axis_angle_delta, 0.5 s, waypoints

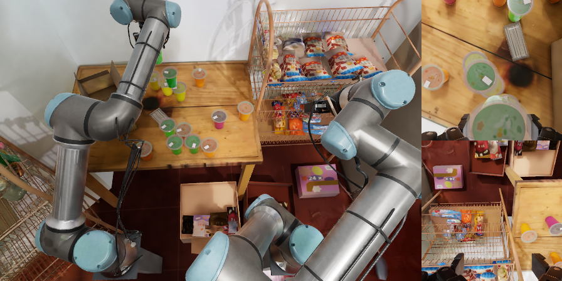R 371 -385 408, 47 1 -88, -1 100 1, 88. L 802 200 280, 1 0 -100, -42 91 0, 75. Camera -91 -28 1066, 48 -1 -88, -2 -100 0

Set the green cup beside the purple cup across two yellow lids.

left position: 0.4 1.6 -7.4; rotation: 0.22 0.97 -0.06 0.2; gripper: 3.5
